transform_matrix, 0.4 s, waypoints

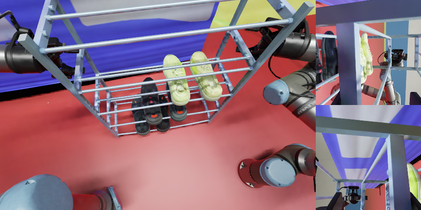R 453 -300 568, 56 82 -13, -1 -14 -99, 87. L 484 224 561, -3 -97 -23, -2 -23 97, 87. Camera 110 68 928, 42 -10 -90, -23 -97 0
right matrix: 0.826 -0.015 0.563 0.453 -0.559 -0.144 0.816 -0.300 0.069 -0.989 -0.128 0.568; gripper: 0.087
left matrix: 0.999 -0.020 -0.035 0.484 -0.039 -0.232 -0.972 0.224 0.011 0.973 -0.232 0.561; gripper: 0.087

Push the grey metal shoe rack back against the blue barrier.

right matrix: 0.833 -0.013 0.553 0.502 -0.548 -0.144 0.824 -0.301 0.069 -0.989 -0.127 0.566; gripper: 0.088
left matrix: 1.000 -0.016 -0.019 0.524 -0.023 -0.232 -0.972 0.224 0.011 0.973 -0.232 0.559; gripper: 0.088
